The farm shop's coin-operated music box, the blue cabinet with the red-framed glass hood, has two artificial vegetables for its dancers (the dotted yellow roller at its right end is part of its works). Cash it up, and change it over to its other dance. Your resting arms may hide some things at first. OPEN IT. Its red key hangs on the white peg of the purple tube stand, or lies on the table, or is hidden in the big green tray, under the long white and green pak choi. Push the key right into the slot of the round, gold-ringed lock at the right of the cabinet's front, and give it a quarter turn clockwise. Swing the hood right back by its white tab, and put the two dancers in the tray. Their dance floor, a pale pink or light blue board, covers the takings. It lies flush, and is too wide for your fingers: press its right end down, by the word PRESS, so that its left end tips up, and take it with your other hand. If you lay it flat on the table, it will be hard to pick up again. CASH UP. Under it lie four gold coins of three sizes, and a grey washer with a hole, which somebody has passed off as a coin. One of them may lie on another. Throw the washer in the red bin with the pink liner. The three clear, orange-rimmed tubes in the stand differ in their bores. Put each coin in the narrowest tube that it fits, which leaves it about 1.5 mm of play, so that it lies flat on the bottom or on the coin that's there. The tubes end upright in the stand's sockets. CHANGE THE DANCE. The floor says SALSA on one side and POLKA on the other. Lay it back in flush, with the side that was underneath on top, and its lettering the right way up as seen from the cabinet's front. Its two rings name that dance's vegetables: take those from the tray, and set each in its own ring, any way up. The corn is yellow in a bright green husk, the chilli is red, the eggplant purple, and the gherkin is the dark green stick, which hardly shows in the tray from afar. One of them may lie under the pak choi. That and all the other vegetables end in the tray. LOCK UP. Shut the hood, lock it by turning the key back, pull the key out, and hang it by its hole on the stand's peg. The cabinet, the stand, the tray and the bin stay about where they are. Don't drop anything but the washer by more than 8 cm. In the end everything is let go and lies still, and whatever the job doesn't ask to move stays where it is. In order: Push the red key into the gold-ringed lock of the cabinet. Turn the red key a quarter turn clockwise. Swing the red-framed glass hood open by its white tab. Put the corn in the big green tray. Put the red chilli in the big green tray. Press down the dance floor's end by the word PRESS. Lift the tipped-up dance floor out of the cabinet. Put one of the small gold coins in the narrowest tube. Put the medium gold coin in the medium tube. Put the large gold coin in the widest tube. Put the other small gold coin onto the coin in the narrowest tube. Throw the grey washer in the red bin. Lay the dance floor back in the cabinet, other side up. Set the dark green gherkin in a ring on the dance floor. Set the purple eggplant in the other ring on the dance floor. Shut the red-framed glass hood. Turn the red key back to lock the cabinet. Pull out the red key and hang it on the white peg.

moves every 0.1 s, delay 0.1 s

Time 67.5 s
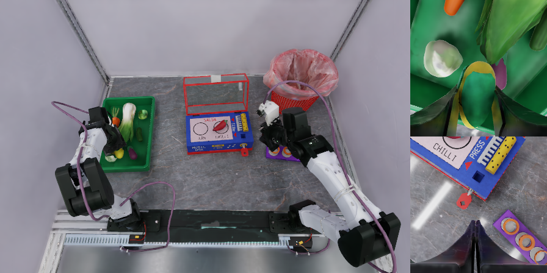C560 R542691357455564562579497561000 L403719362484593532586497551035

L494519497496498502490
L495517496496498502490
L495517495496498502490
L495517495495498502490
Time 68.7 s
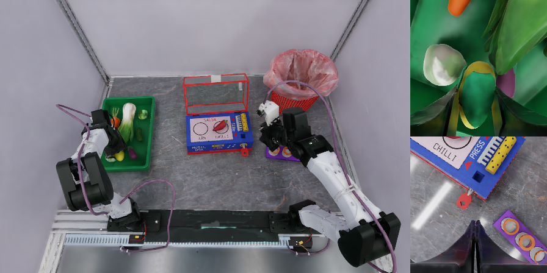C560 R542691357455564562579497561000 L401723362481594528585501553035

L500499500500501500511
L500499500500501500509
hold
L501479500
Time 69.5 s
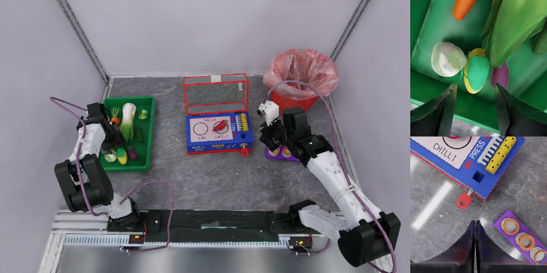C560 R542691357455564562579497561000 L400713364481593530585501553046

L509439488497502499500
L523465489496507498508
L536488492497511498508
L542506494496512498506
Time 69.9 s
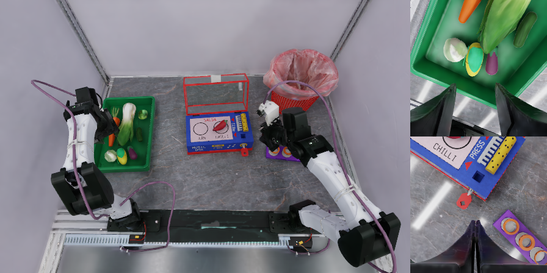C560 R542691357455564562579497561000 L401696365481593533586500552051

L546507498498514498500
L545502501500513499500
L547499504501514499500
L548497506502514500500
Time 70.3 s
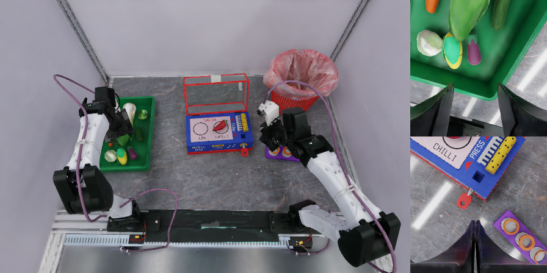C560 R542691357455564562579497561000 L415698366487594533593500538054

L547495507503514500500
L546493509503514500500
L531493509503509500500
L532492512503509500500
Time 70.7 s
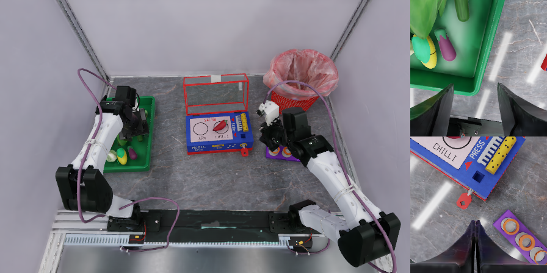C560 R542691357455564562579497561000 L430697367493593535598499522054

L534492512503510500500
L543491514504513500500
L535493510503511499500
L534492510503510499500
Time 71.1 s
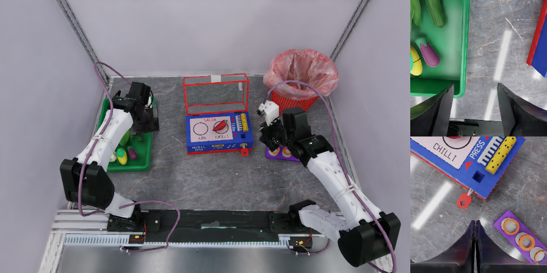C560 R542691357455564562579497561000 L442696370498593537600499508054

L536492511504511499500
L545490513504514499500
L537492509503511499500
L536492510503511499500
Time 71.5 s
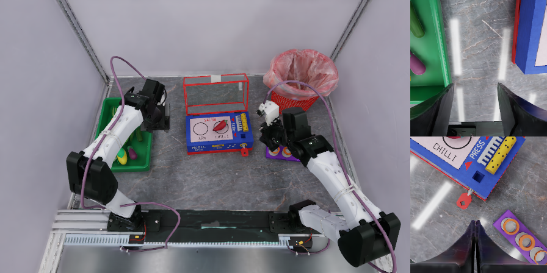C560 R542691357455564562579497561000 L451695373502592539600499498054

L536491510503512499500
L545490512504515499500
L537492508503513500500
L537493507503513500500
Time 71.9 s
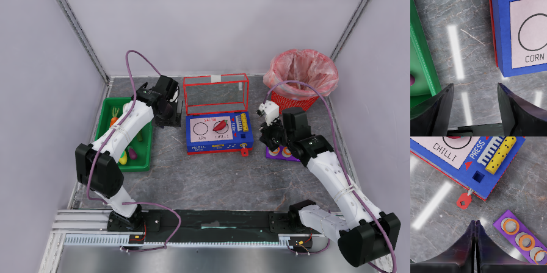C560 R542691357455564562579497561000 L464693376508591540599498486054

L537492508503514500500
L545490510503516500500
L536492505502514500500
L535493503501514500500
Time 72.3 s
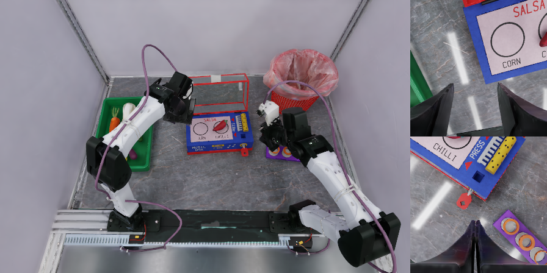C560 R542691357455564562579497561000 L475691380513590542597498475054

L535493502501515500500
L545490505501518500500
L538492501501515500500
L538495500500516500500
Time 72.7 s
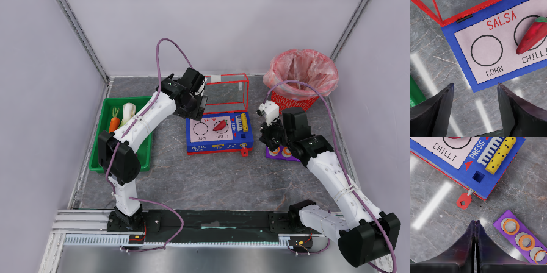C560 R542691357455564562579497561000 L486689384517589543593500464054

L537497499500516500500
L545496503501518500500
L549505503501519500500
L545513500500519500500
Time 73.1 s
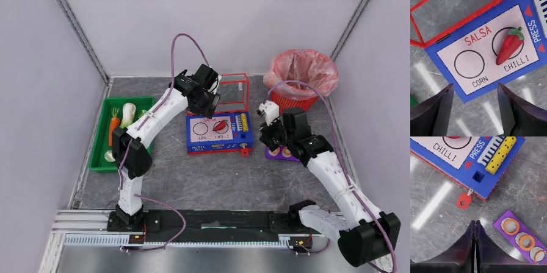C560 R542691357455564562579497561000 L497689387522588543588501453054

L537517498499517500500
L531514499499514500500
L524504500501511498500
L521503499502509497500
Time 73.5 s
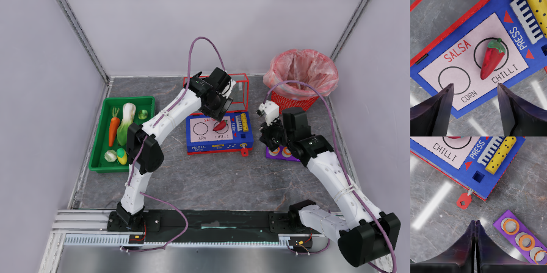C560 R542691357455564562579497561000 L504695387523589538583502445054

L516504496501508497500
L517507497501507497500
L515510496501507498500
L515511496500507498500
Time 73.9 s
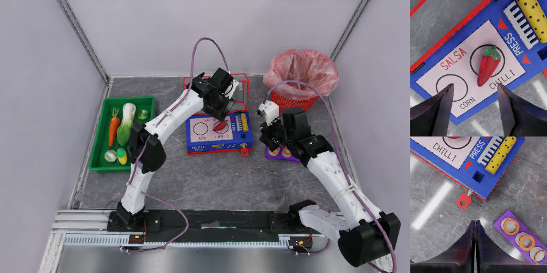C560 R542691357455564562579497561000 L507697388526589539581502442054

L515512495500506498500
L515510496500506498500
L515512496500506498500
L514510495500506498500
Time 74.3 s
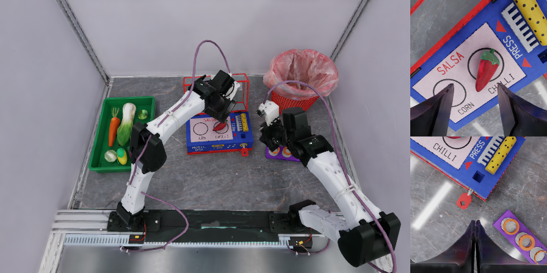C560 R542691357455564562579497561000 L508699388526588539580502441054

L512508495500506499500
L511506494499505499500
L511504494499505499500
L510503495499505498500
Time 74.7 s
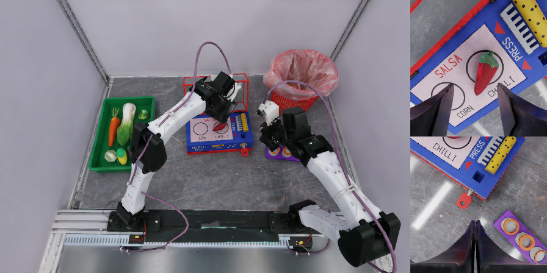C560 R542691357455564562579497561000 L508701388526588539580502440054

L510502495500505498500
L510501495500504498500
L507501496500503499500
L503501497
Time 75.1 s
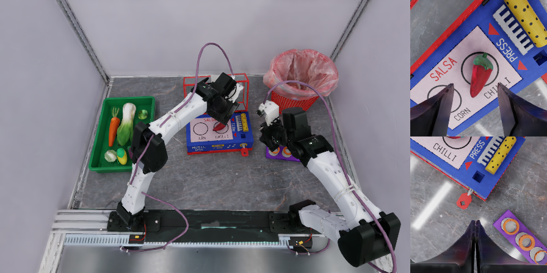C560 R542691357455564562579497561000 L511701387529588538578501437054

hold
L498501501
L498501501
L498501501
L498501501
L498501501
L498500501
L498500501
hold
L498501500500503500500
L498502501500507500500
L499506500500512500500
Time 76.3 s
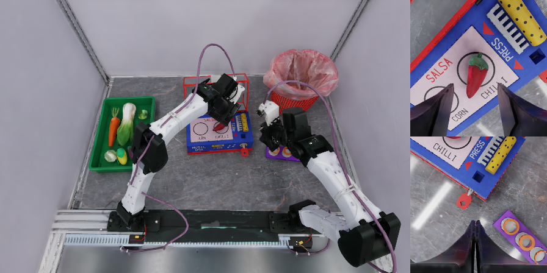C560 R542691357455564562579497561000 L511702386530588536576501435054

L500507500501515499500
L501511501501512499500
L501511501501509499500
L503506503502505497500
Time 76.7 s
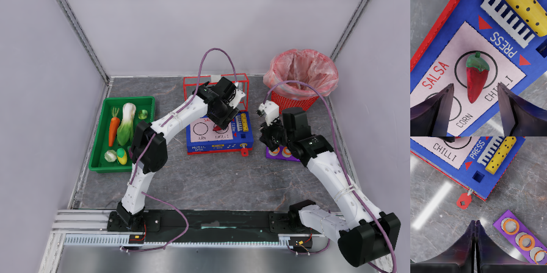C560 R542691357455564562579497561000 L511707386531590531569501427054

L504503504503503497500
L503502504502502497500
L503500504502501497500
L503499504502501497500
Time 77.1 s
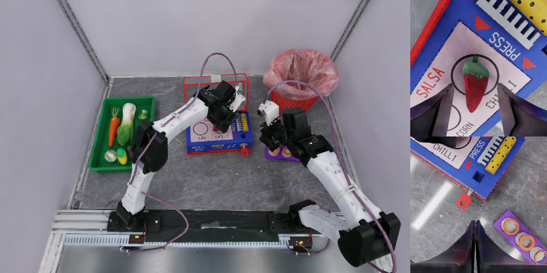C560 R542691357455564562579497561000 L511711386533589530566501425054

L501502503502500497500
L501501503
L501497503
L501497503
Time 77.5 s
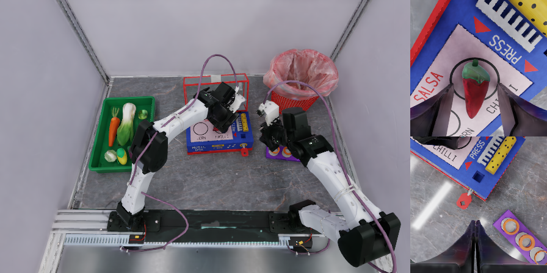C560 R542691357455564562579497561000 L511713386534589531566501425054

L500497502
L499497502
L499497501
L499497501
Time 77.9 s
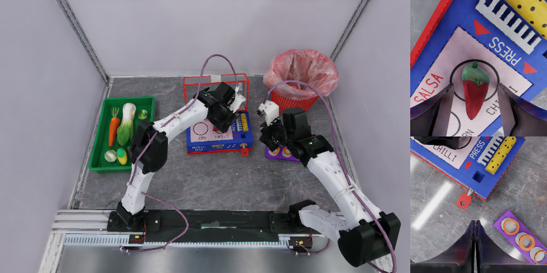C560 R542691357455564562579497561000 L512713386534589531566501425054

L499497501501500499460
L499497501501500500460
L498497501500500500470
L497497500500500501484
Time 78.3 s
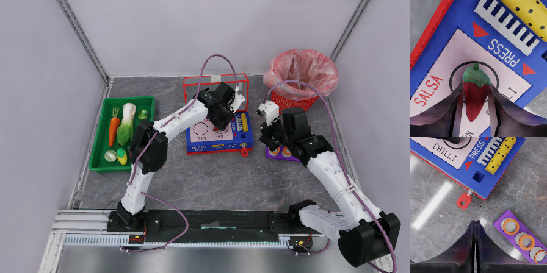C560 R542691357455564562579497561000 L512713386536588531566500425028

L497497500500500501484
L497497500500500501484
L497497500
L497497500
L498497500
L498497500
L498497500
L499497500
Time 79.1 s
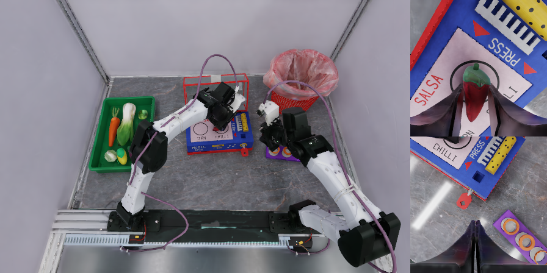C560 R542691357455564562579497561000 L511713386535589531566500424028

L501497500
L503497500
L503497501
L504497501
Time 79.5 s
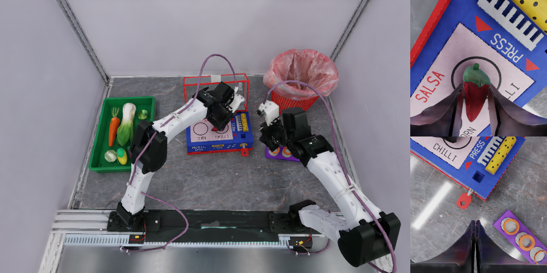C560 R542691357455564562579497561000 L511713386534589530566500425028

L504497502
L504497502
L503498502
L503499501
L502500501
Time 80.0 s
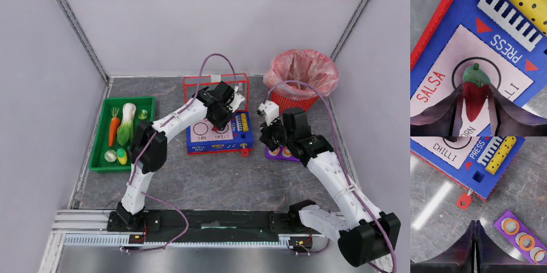C560 R542691357455564562579497561000 L511712386534589530566500425028

L502500501
L501500502
L501500501
hold
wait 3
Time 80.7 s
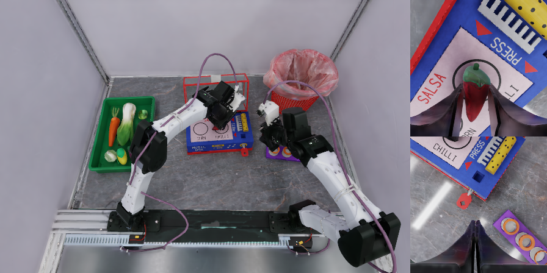C560 R542691357455564562579497561000 L511712387535588531566500425028

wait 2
L499480498
L500459497
L497446498500498500490
L493445499499497500490
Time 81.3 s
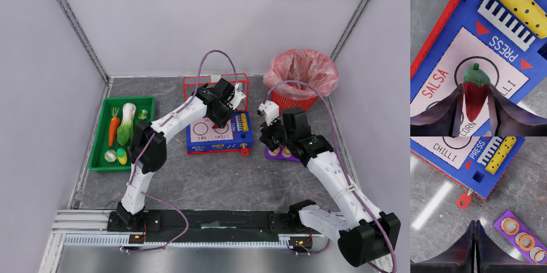C560 R542691357455564562579497561000 L513701388538586534566501425028

L473471491494490503490
L457491486490483505490
L447510485488477506490
L442511488490474504490
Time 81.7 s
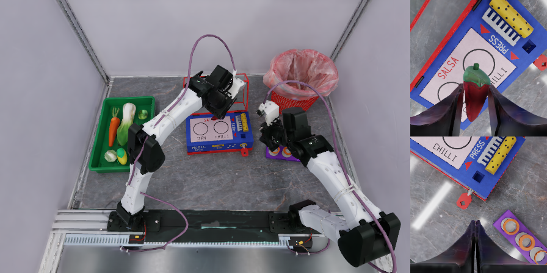C560 R542691357455564562579497561000 L506694386533588534573499432028

L457504492494478501490
L461502495496478500490
L464502498497478498490
L470504498498481499490
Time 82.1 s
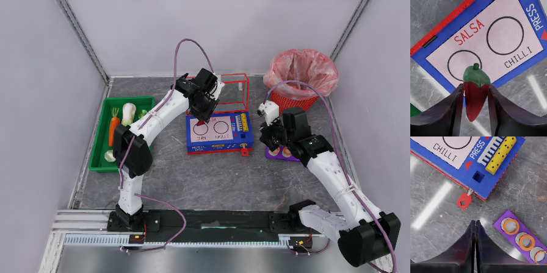C560 R542691357455564562579497561000 L492696383524591534586497449028

L464505498497479499490
L462503499498478499490
L469503497498481499490
L464503497497479500490
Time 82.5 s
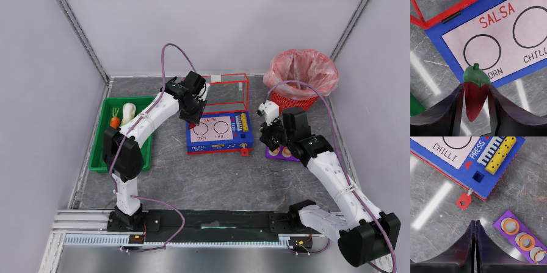C560 R542691357455564562579497561000 L480698382517592535594495466028

L462503497497478500490
L468505497497481500490
L462506496496479501490
L460505496496478501490
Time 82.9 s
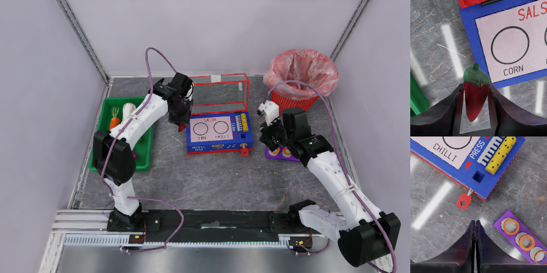C560 R542691357455564562579497561000 L470699382511593535599494484028

L467505494496481501490
L462505494496479501490
L460506492496478501490
L465506491495482501490
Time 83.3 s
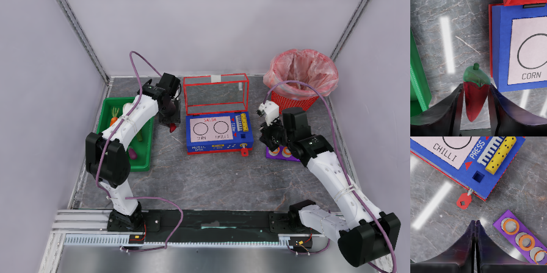C560 R542691357455564562579497561000 L461700381506594534600493501028

L461507492495480501490
L460506491494479501490
L466507489494482501490
L461507489494480502490
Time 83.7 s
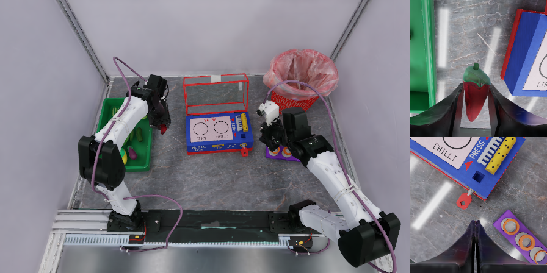C560 R542691357455564562579497561000 L450701380500595532598493520028

L460507487493479502490
L466507487493482502490
L461507486492480502490
L459507485492479501490
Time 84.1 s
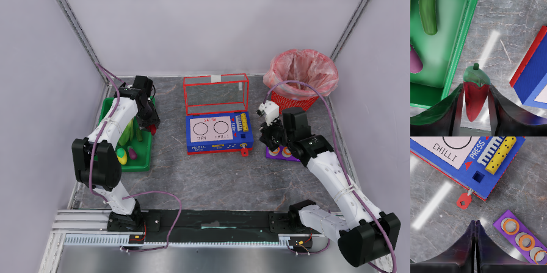C560 R542691357455564562579497561000 L437703379494596529591494541028

L466507485493482501490
L462506484492480501490
L461504484492479501490
L469503485492482501490
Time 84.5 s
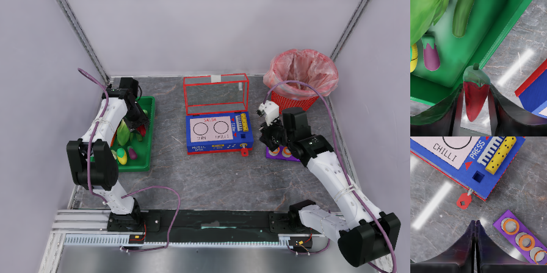C560 R542691357455564562579497561000 L427704378489597524582495557028

L468511486492482501490
L470519487492483501490
L478533488492487501490
L485544490493491501490
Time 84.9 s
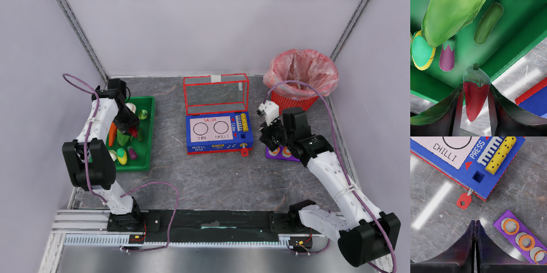C560 R542691357455564562579497561000 L417706375486597519571497570028

L493538494494496501490
L497536499496498501490
L497532502497498501490
L498534500497499501490
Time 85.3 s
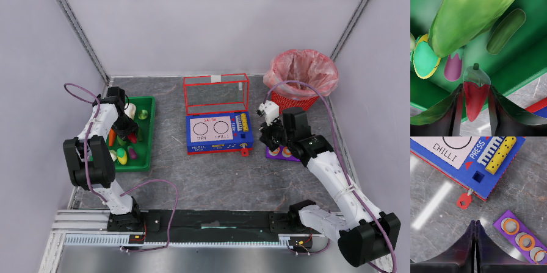C560 R542691357455564562579497561000 L416715374485597517569498572028

L498530498496499501490
L499527498496499501490
L499523498496499501490
L498522497496499501490
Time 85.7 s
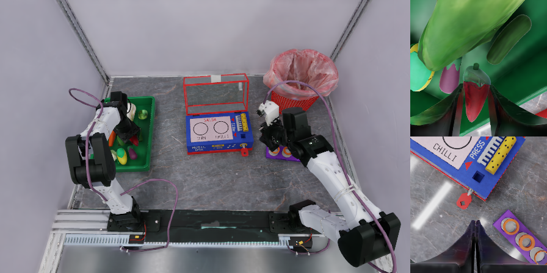C560 R542691357455564562579497561000 L416721375485597518569497572028

L498522495495499501490
L498522494495498501490
L499521494495499501490
L499521494495499501490
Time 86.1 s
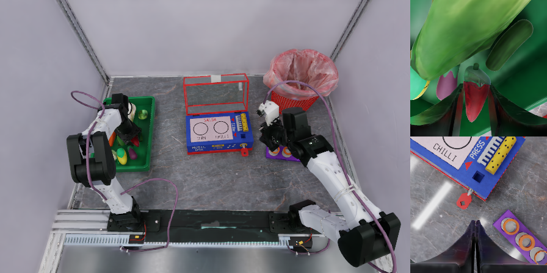C560 R542691357455564562579497561000 L416724375485597518569497572028

L499519494494499501490
L498516494494499501490
L498514493494499501490
L498512492495499501490
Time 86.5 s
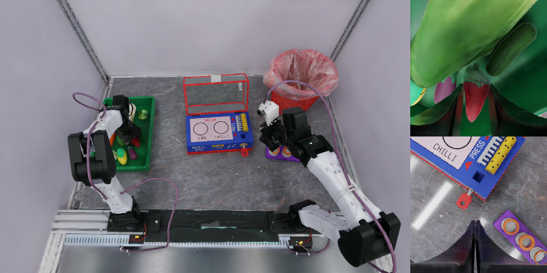C560 R542691357455564562579497561000 L416726376485597518569497572028

L499512492494499501490
L499512491494499501490
L499510493495499501490
L499506493496499500490
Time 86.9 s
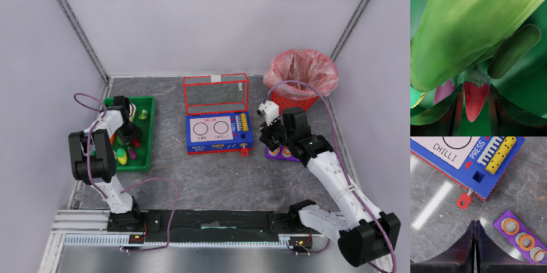C560 R542691357455564562579497561000 L415728375485598516569499573028

L499502495
L500500496
L501500497
hold
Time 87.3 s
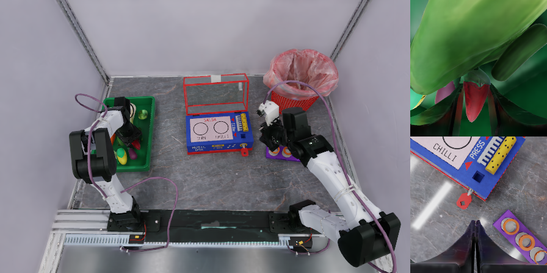C560 R542691357455564562579497561000 L415729374484598514569500573028

hold
hold
hold
hold
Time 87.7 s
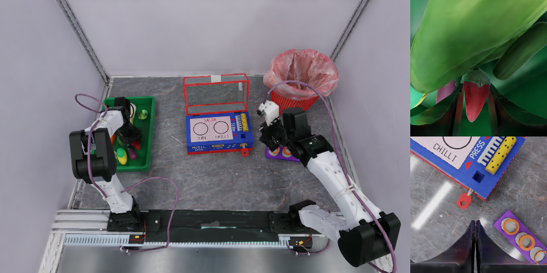C560 R542691357455564562579497561000 L415729374485598513568501573028

hold
L500500501500500500514
L500500501500500500511
L500500501500500500510
hold
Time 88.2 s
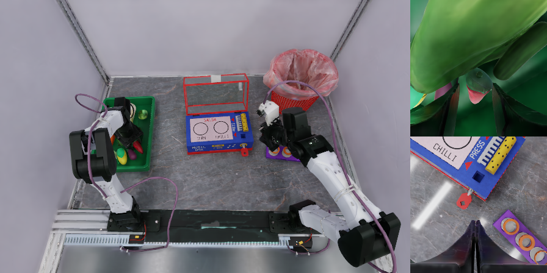C560 R542691357455564562579497561000 L415729374485598513568501573039

L500484501
L501469501
L501458502
L500448504
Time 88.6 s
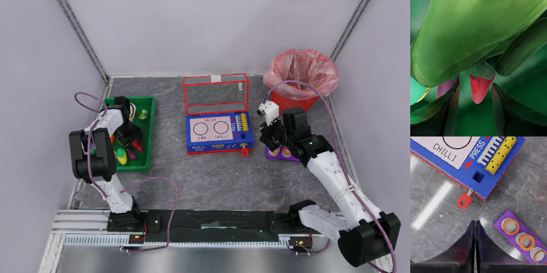C560 R542691357455564562579497561000 L415725374485598511568503573039

L500444500
L500446498
L502445496503501499495
L504445494503501498495
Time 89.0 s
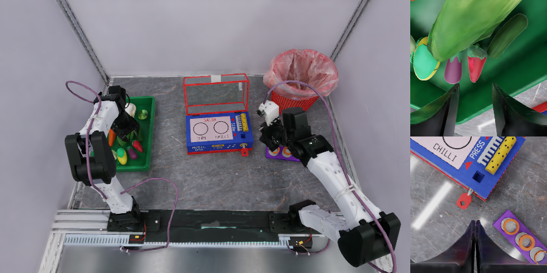C560 R542691357455564562579497561000 L415712375485598513568501573038

L505456493502501498500
L514467493506504492500
L524479493510506485500
L533485494514509480500
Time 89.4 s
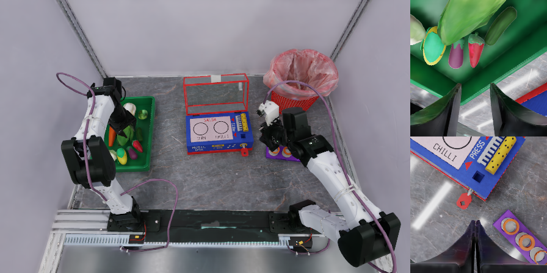C560 R542691357455564562579497561000 L416703374487598514568499573035

L538488496517511477500
L540488502519513476500
L540488506521513475500
L540487508522514474500
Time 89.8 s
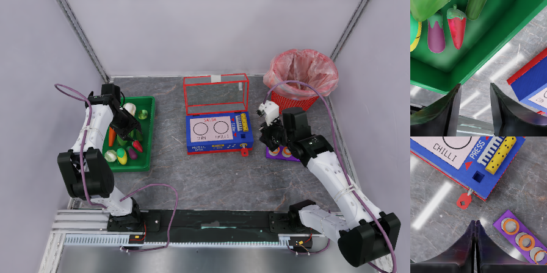C560 R542691357455564562579497561000 L427702370509596525571476566035

L541486508523514474500
L542483508524514474500
L543481508525514474500
R491493507498501499500 L543480508526514474500
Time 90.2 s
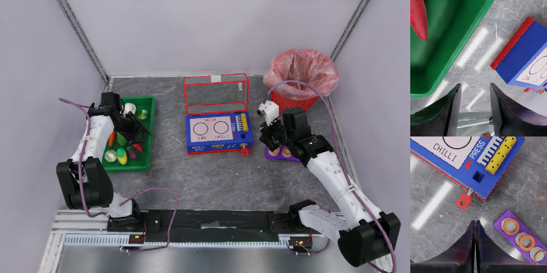C560 R542691357455564562579497561000 L437703369532588535568453556035

R483486515497503498500 L543479509526515473500
R474484525494505496500 L542477509525514474500
R470486531494507496500 L540475509525513474500
R478492525494508496500 L534474507522511479500
